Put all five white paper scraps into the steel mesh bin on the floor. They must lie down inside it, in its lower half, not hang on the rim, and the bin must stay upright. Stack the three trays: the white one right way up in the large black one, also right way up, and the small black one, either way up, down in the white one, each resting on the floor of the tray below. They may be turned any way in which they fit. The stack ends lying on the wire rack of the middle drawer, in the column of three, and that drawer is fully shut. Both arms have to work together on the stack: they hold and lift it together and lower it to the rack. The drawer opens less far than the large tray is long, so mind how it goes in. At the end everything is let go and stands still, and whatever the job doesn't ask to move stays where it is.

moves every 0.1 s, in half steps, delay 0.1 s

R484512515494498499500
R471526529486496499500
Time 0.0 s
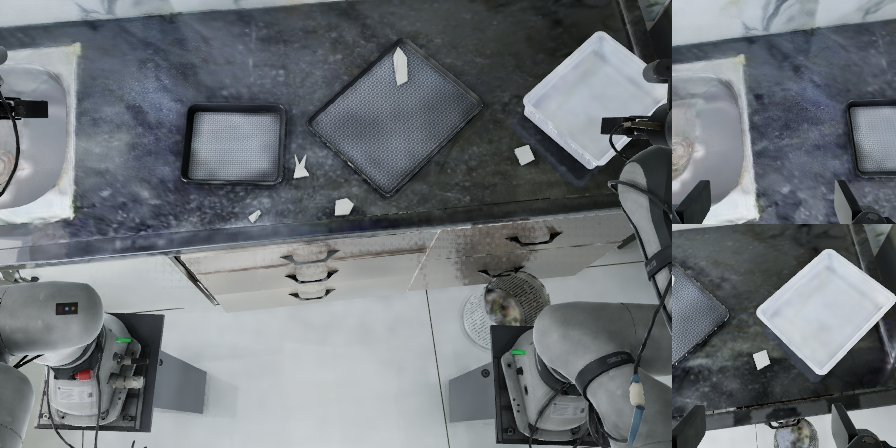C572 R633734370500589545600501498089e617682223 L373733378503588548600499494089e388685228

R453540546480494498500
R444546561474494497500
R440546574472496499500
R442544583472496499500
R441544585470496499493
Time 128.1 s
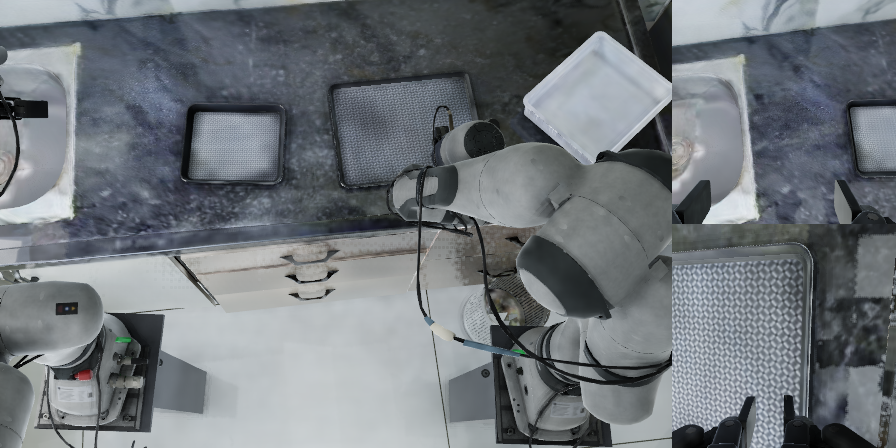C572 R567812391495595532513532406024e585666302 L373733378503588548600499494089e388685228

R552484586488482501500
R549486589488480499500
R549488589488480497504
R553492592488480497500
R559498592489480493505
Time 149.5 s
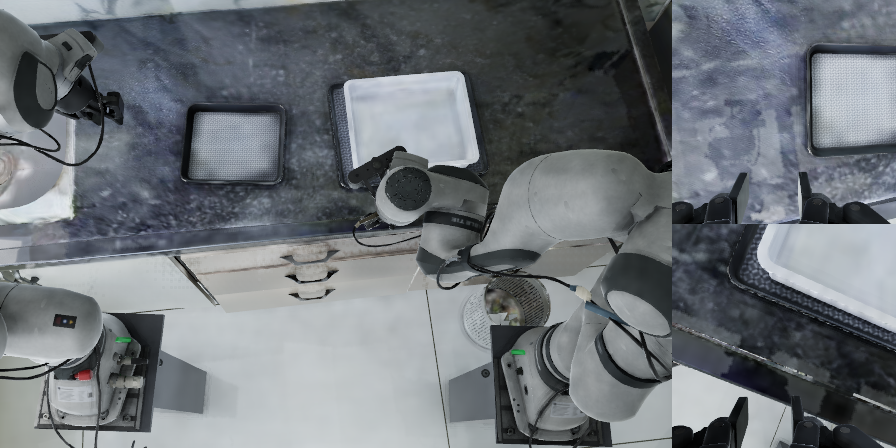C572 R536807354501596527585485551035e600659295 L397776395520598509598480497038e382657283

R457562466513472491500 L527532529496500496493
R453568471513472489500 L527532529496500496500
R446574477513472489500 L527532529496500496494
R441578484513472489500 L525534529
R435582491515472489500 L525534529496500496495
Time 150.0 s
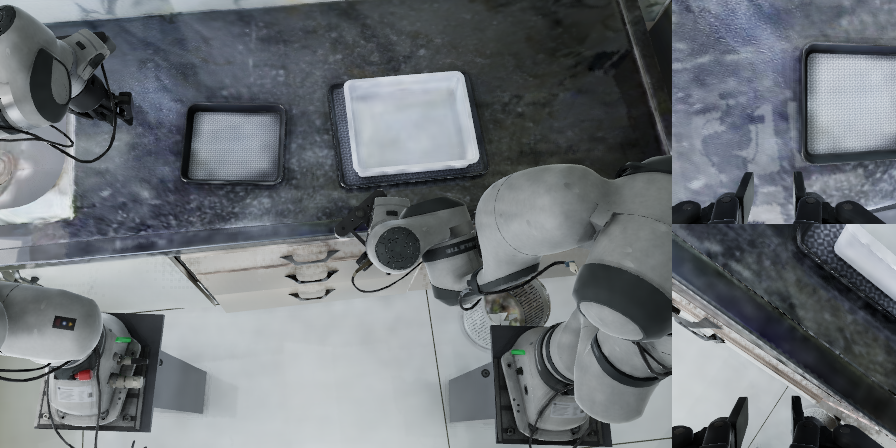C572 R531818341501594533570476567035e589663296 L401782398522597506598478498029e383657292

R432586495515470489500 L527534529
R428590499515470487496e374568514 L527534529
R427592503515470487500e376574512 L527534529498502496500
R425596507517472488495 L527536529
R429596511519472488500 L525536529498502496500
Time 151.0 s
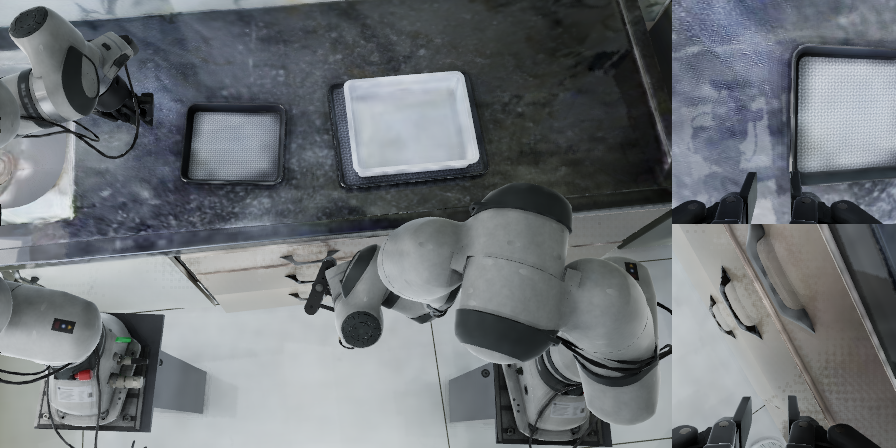C572 R516846328499589545533457584030e558683292 L407794403523597502597477499028e386658307

R424604521523474488500 L527536529
R424606521523474488500 L527536527500502496500
R424606521523472488500 L527536527
R424606521521472488500 L525536527500502496500
R425604523521472486500e440620494 L523536526
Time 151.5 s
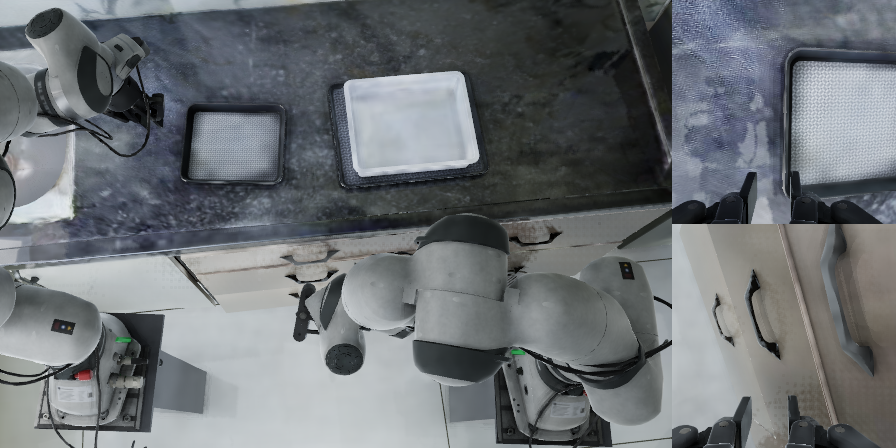C572 R507863325497584554513447584030e545699288 L411800406524597500597476500028e388661315

R437582528517478490500 L520528524
R441574528517482492500 L518526522500502496500
R447566531515484491500 L516522520
R449558529515484491500 L516520520
R451554527515486493500 L514518518
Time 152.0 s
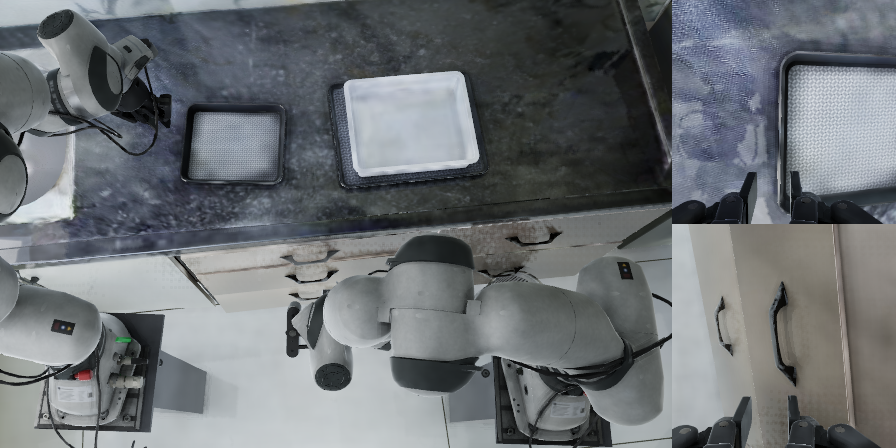C572 R502873324496581558502442582030e540710286 L413804407525597499597475500028e389662319

R457548526513488495500 L514516518
R461542526513490495500 L513512515
R465538527513492495500 L513510513
R467534529513492495500 L511510513
R467532527510494497500 L511510513
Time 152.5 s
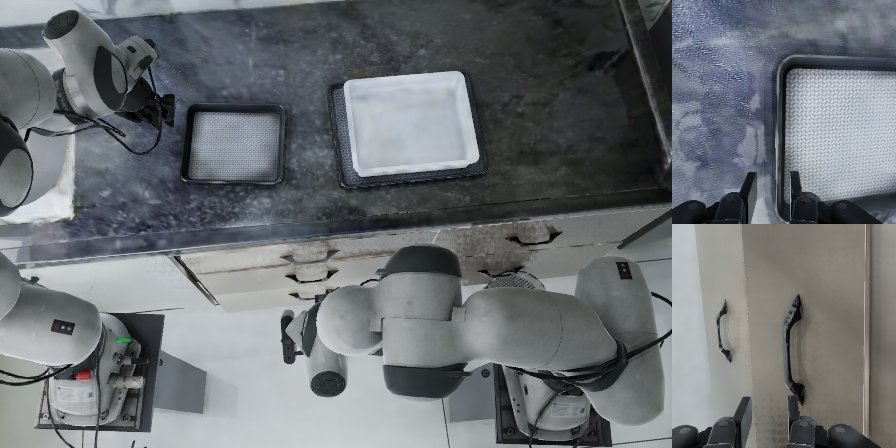C572 R498879324494580560495439579030e538717285 L414806408525597499597475500028e390663322

R469532527510494497500 L511510513
R471528527510496497500 L511510511
R473522527510496497500 L511508511
R477518528508498497500 L509506511
R479514528508500499500 L507504511
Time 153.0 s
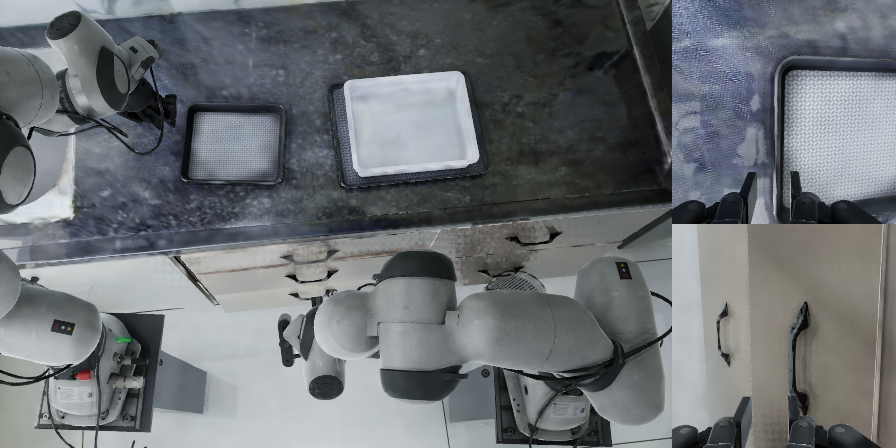C572 R497881324494579561492439578030e537720284 L415807409525597499597475500028e390664323

R481512528508500499500 L507504509
R481512528508500499500 L507502509
R484512522 L505504507
R490512515 L504502504
R495508510 L502502502
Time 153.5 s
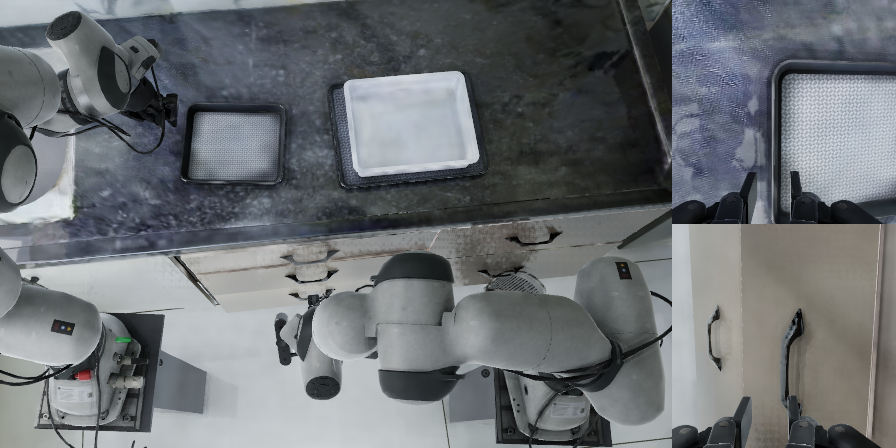C572 R495883327493577564491436576030e536722284 L415807410526597500597474499028e391664323

R499504506
hold
R502496500
R502496496
R502496496
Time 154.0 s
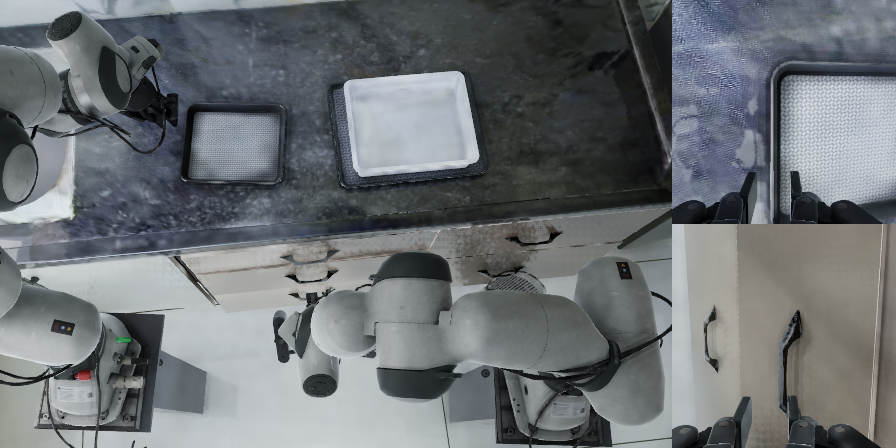C572 R494884327494577564491436576030e536724285 L415807410526597500597474499028e391665324

R502496496
R502496496
R502496496
R502494498
R502494498
R502494500
R502494500
R502494500 L506524499498500500500
R504496500 L510548497
R504496500 L515572495
L517584496
L512574497
L512562501
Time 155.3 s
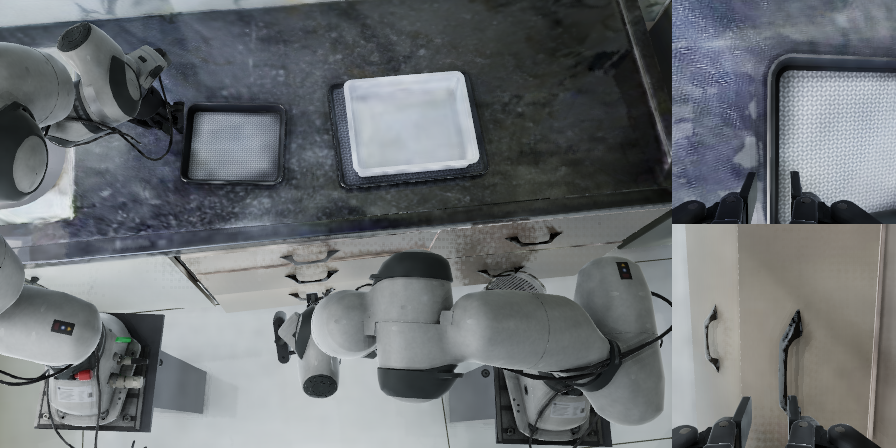C572 R495883327494577564491436576030e536723285 L418818408526597499597474499028e393668330

L509550507
L509540509
L507534509
L505530507
L505526507
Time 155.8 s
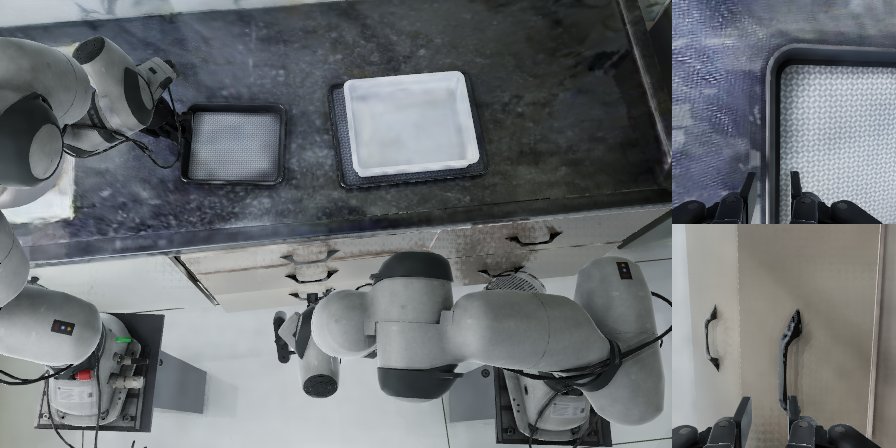C572 R495883327494577564492436576030e536723285 L420825408526597499597474499028e395672336

L505524507
L503520506
L503520506
L504520504
L502516504
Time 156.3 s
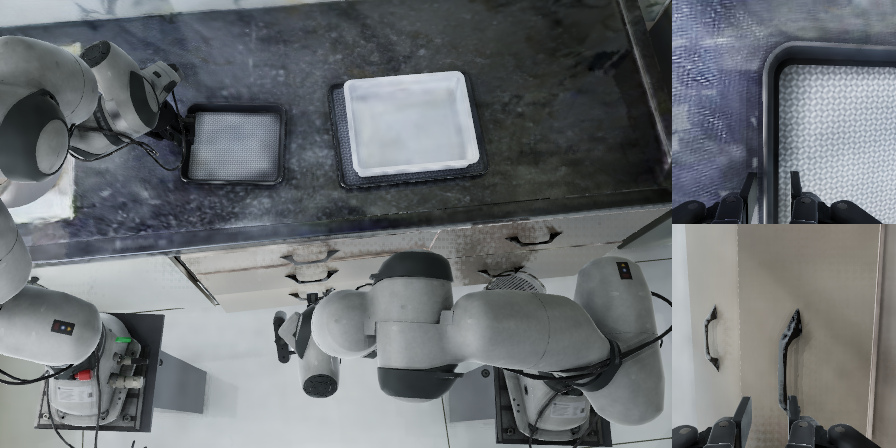C572 R495883327494577564492436576030e536723285 L421828408526597499597474499028e395673338

L500512504
L497506506
L497504506
L498502504
hold
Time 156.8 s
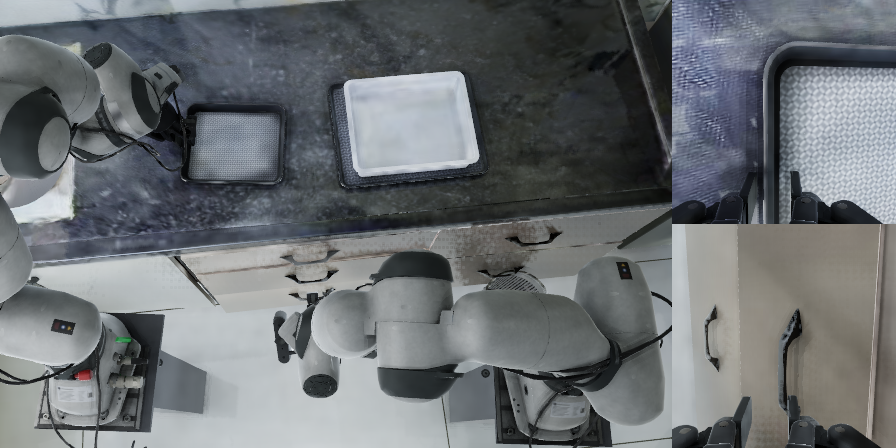C572 R495883327494577564492436576030e536723285 L420829409526597499597474499028e395674339

L502502500500502500472
L502500500500502500472
L502500500500502500474
L500500500500500500485
L500500498500500500495
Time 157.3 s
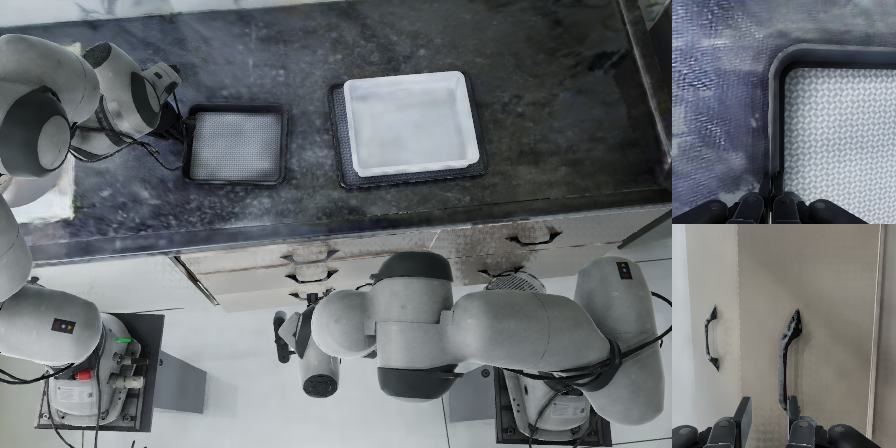C572 R495883327494577564492436576030e536723285 L421829409526596499596474498004e395674339

L500500498500500500495
L500500498500500500495
hold
L506462499
L512426499
L536386502
L558352500
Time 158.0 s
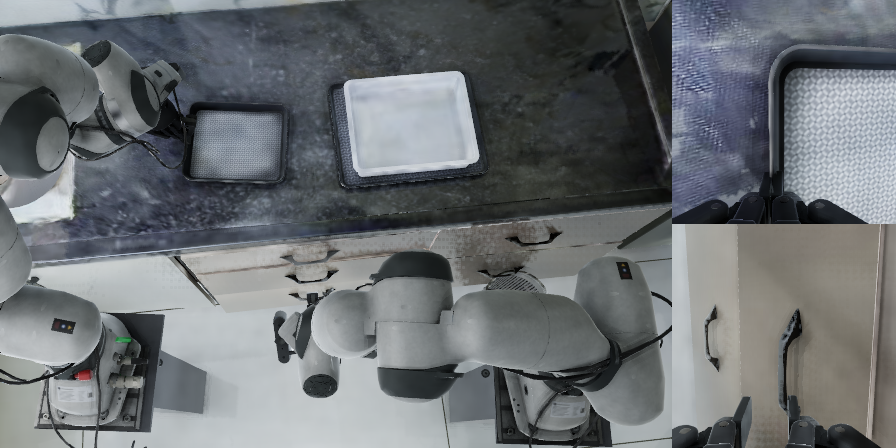C572 R495883327494577564492436576030e536723285 L424822411527596500596473497003e395671335

L585346498
L601350496496496502496
L603376494496494502496
L595400493496494504496
L585424496494494503496
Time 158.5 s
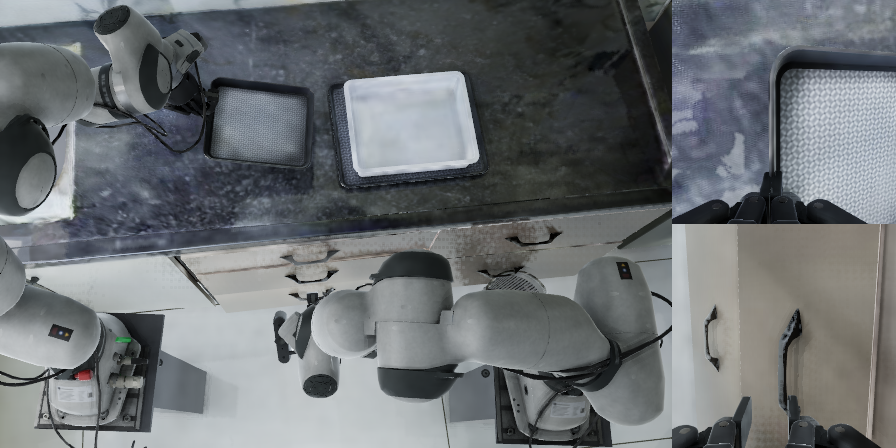C572 R495883327494577564492436576030e536723285 L442802413528596501596472497003e397666325

L579438498493494505496
L576444502495494506496
L578446504495492506496
L582450506496492504496
L584454508496492504496
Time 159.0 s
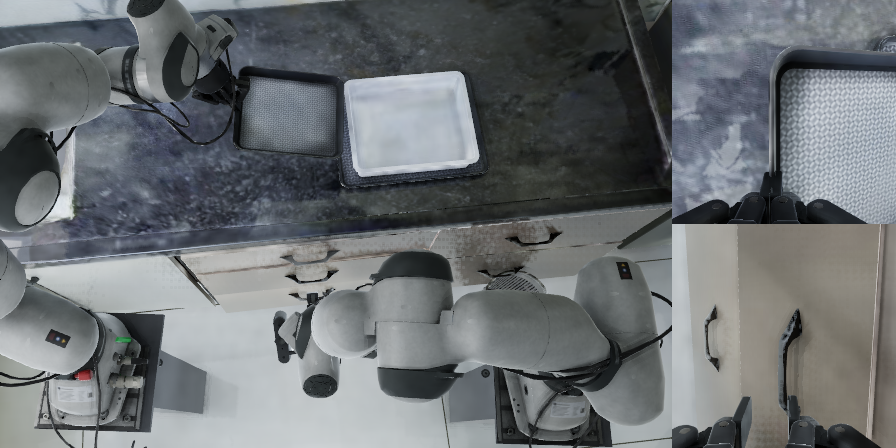C572 R495883327494577564492436576030e536723285 L460792413529596501596471499003e400665323

L585460511495494506496
L587466513495492506496
L589472515495492506496
L591478515497490506496
L591486515497490506496
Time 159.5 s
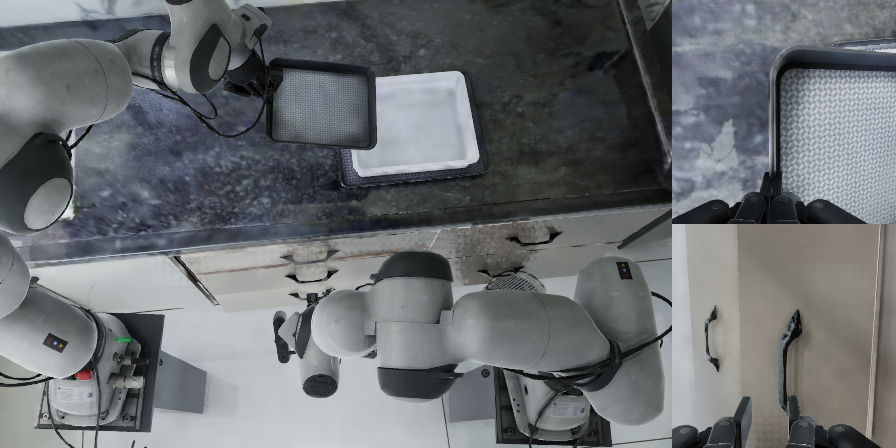C572 R495883327494577564492436576030e536723285 L476787414529596501596471501003e404667324

L591494515497490506496
L591502515497490506496
L591508517497490508496
L593512517497490508496
L593514519497492508496
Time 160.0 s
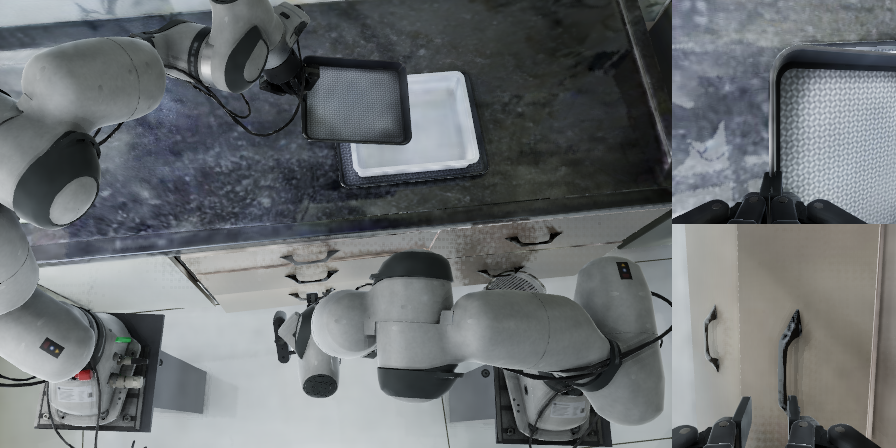C572 R494883327494577564492436576030e536723285 L495788415529596501596471504003e412673329

L595516519497492506496
L593516519497492506496
L592516521499492506496
L590516521499492506496
L566510521499492506496
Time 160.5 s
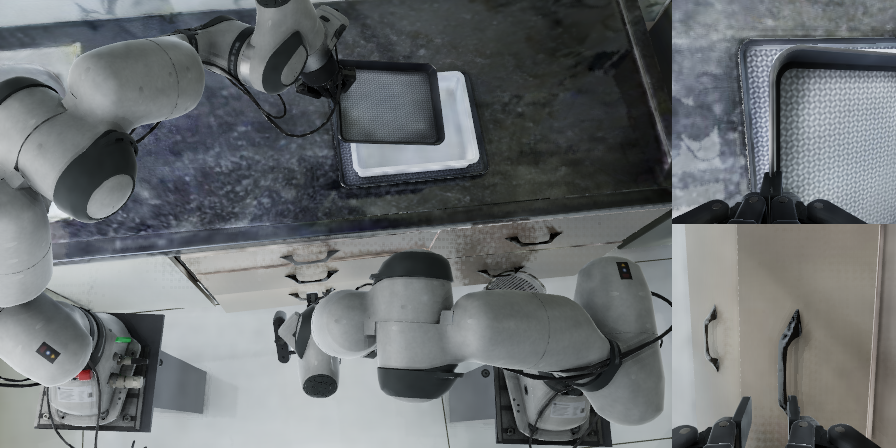C572 R495883327494577564492436576030e536723285 L511792416529596501595471506003e420680334

L558508520499492508496
L550506521501492508496
L546504521501492508496
L536502518501494508496
L530502517501494508496
